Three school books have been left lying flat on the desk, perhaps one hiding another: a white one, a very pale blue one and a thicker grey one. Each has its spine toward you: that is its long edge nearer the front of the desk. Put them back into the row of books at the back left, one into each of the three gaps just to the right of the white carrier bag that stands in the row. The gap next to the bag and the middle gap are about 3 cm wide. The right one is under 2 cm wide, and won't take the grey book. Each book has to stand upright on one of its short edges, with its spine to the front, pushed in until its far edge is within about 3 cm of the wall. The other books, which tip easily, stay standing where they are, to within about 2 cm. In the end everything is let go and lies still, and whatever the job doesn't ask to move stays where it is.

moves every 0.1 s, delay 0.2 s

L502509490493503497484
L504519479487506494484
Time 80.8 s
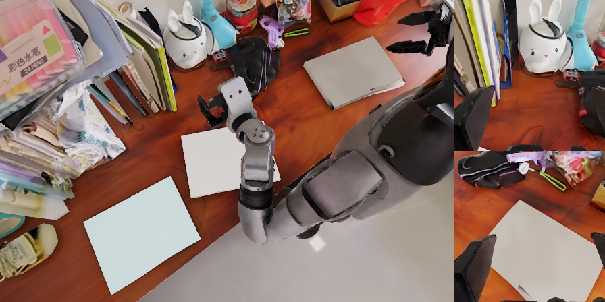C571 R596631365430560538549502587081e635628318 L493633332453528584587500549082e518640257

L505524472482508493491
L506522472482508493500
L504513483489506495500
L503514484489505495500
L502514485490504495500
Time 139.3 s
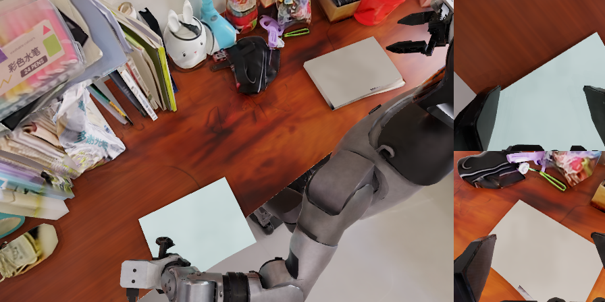C571 R596631365430560538549502587081e635628318 L461667241451583525514479597072e523622232

L499499495508521502500
L501509493507520501500
L503518492507519500500
L502519491503511500500
L505518486498504499500
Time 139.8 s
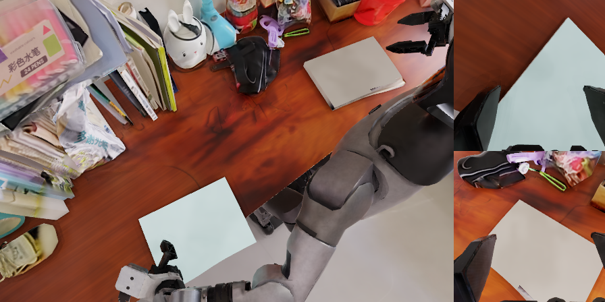C571 R596631365430560538549502587081e635628318 L460668242462576552544465583072e518617232

L508512488497501499500
L508511492497499499500
L512509495498499498500
L514509496499497497500
L522508499500499496500
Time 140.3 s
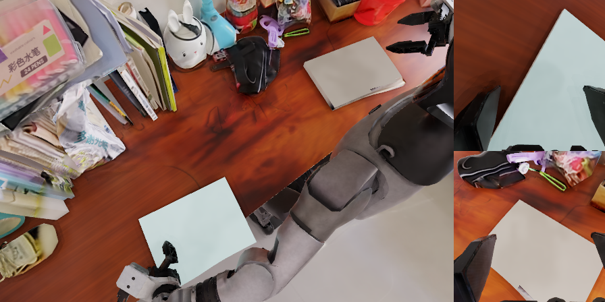C571 R596631365430560538549502587081e635628318 L460672242465574557555467577072e513619237

L529507501501501496500
L535506504501503495500
L536506506502504495500
L537505507502504495500
L537505507502504495500
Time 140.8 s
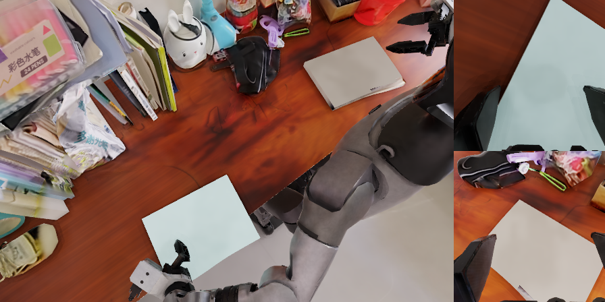C571 R596631365430560538549502587081e635628318 L467672243466575557560470574072e522618230

L538505506501504494500
L537505505501505494500
L532505503500504495500
L528505501500503495500
L522505498500501495500
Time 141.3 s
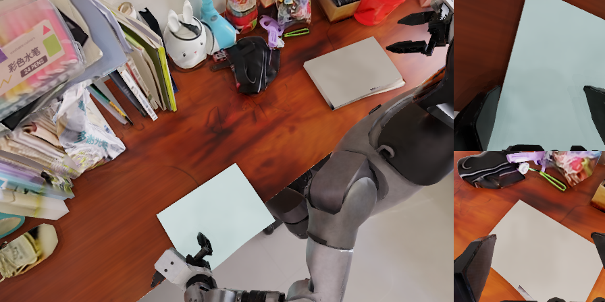C571 R596631365430560538549502587081e635628318 L479672248473574562567469567072e532617225

L517505495499499495500
L510493491497498497500
L505480489495497499500
L503477492500490499500
L496475500507485501500
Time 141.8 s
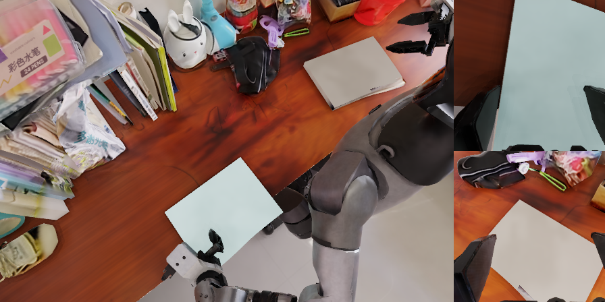C571 R596631365430560538549502587081e635628318 L484672250477574563570468564072e536616224

L498479503511481499500
L502481501511480497500
L504483499512480496500
L505483498512481495500
L506484496513482495500
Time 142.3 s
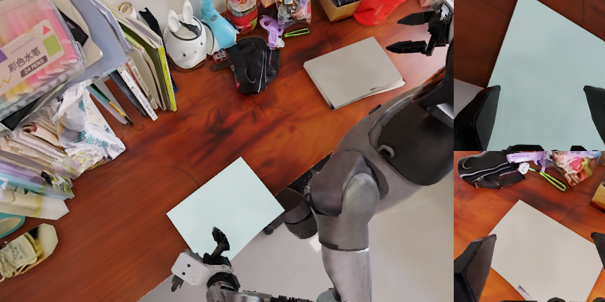C571 R596631365430560538549502587081e635628318 L488666250471572563554458573072e542614223

L508485495513482495500
L509487494513482494500
L510488493513483493500
L511489491513483493500
L513490490513483493500
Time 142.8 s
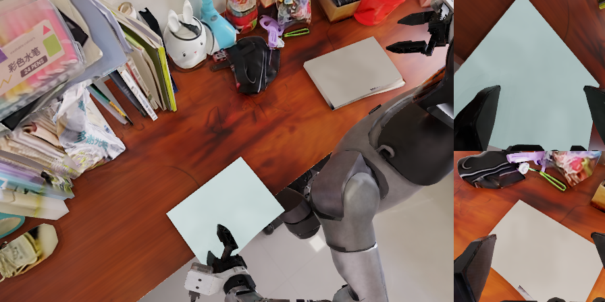C571 R596631365430560538549502587081e635628318 L494662252461561569527436572072e551615223

L514492488514483493500
L515494487514484492500
L517497485514484492500
L519499485515485491500
L521504484515485491500
